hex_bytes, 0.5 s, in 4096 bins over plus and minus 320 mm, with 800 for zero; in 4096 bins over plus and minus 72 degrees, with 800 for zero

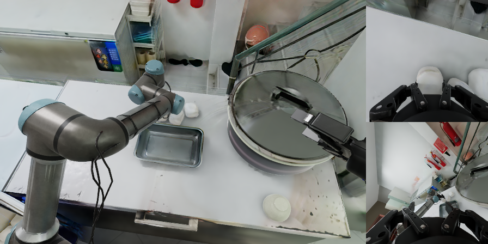R 245 400 273, -54 32 78, 59 80 8, 88. L -118 961 719, 0 100 0, 99 0 13, 63. Camera 989, 0 83 56, 100 0 0

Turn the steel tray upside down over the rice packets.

8008008008008008000007FE8007878008057FA185
